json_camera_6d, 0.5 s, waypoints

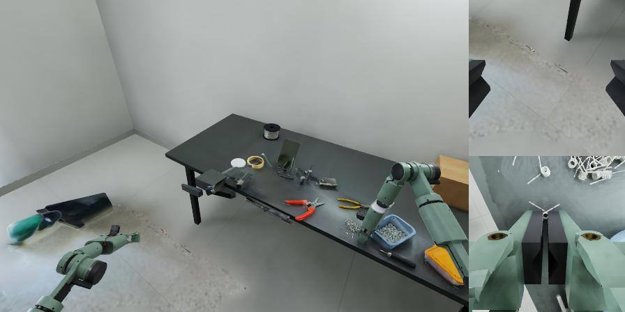R 489 317 849, 0 82 58, 79 -35 50, 3. L -444 325 927, 1 11 99, 100 0 -1, 75. Base. Camera 767, 0 -82 -58
{"right": {"position": [0.489, 0.317, 0.849], "rotation": [-0.607, -0.461, 0.648, 0.795, -0.347, 0.498], "gripper": 0.003}, "left": {"position": [-0.444, 0.325, 0.927], "rotation": [-0.003, -0.993, 0.115, 1.000, -0.003, -0.007], "gripper": 0.075}, "base": [0.000, 0.000, 0.000]}

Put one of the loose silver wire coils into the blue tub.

{"right": {"position": [0.490, 0.300, 0.835], "rotation": [-0.610, -0.453, 0.650, 0.792, -0.352, 0.498], "gripper": 0.001}, "left": {"position": [-0.444, 0.325, 0.927], "rotation": [-0.003, -0.993, 0.115, 1.000, -0.004, -0.006], "gripper": 0.075}, "base": [0.000, 0.000, 0.000]}
